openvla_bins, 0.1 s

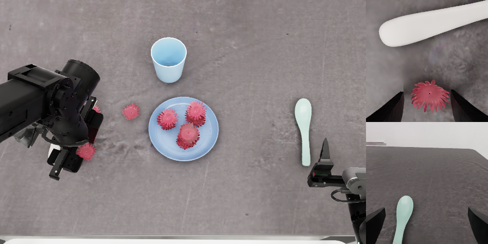R 306 43 667, 6 -79 61, 100 4 -4, 88. L -200 59 751, 1 44 90, 32 -85 41, 49. Camera 730, 2 -42 -91

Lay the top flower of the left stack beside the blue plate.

128 128 128 128 128 128 255 136 120 120 128 128 128 142
